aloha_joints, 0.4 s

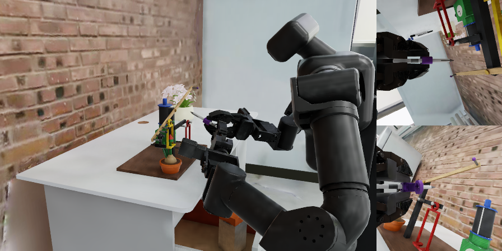R joints -4 -65 64 -144 -98 -42 11, 354 -51 147, 76 60 24, 37 -9 -93, 18. L joints 6 42 -18 -128 108 33 -16, 313 -27 130, 29 -93 21, -36 10 93, 7. Camera 55 958 423, 34 -90 -27, -94 -35 0
[0.111, 0.740, -0.310, -2.226, 1.889, 0.579, -0.277, 0.09, -0.078, -1.129, 1.114, -2.510, -1.709, -0.726, 0.195, 0.22]

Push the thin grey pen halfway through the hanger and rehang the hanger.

[0.097, 0.734, -0.315, -2.218, 1.893, 0.581, -0.272, 0.00, -0.078, -1.129, 1.114, -2.510, -1.709, -0.726, 0.195, 0.00]
